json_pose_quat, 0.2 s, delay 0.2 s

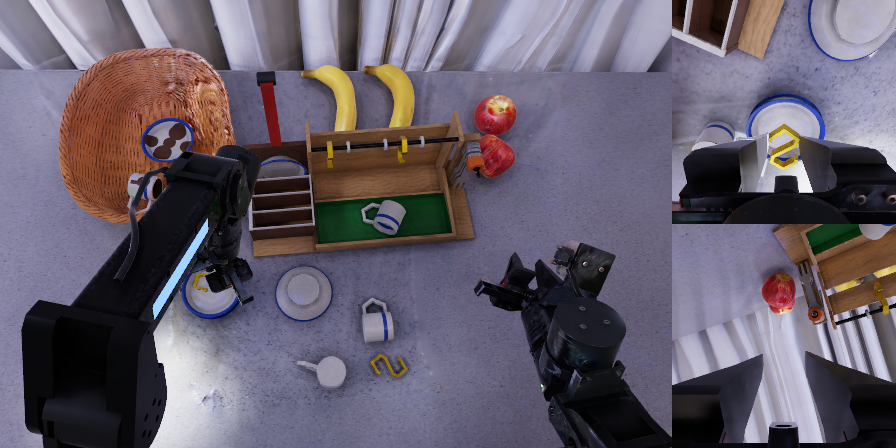R 345 -260 188, 86 -15 -49, 31 91 27, 34. L 405 166 81, -8 19 -98, -91 -42 0, 30. Camera 156 18 804, 40 -5 -92, -9 -100 1
{"right": {"position": [0.345, -0.260, 0.188], "rotation": [0.506, 0.206, 0.837, 0.034], "gripper": 0.034}, "left": {"position": [0.405, 0.166, 0.081], "rotation": [0.059, -0.838, 0.535, 0.088], "gripper": 0.030}}

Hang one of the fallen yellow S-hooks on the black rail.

{"right": {"position": [0.377, -0.166, 0.164], "rotation": [0.573, 0.128, 0.803, 0.097], "gripper": 0.031}, "left": {"position": [0.434, 0.096, 0.116], "rotation": [-0.086, -0.822, 0.557, -0.079], "gripper": 0.000}}
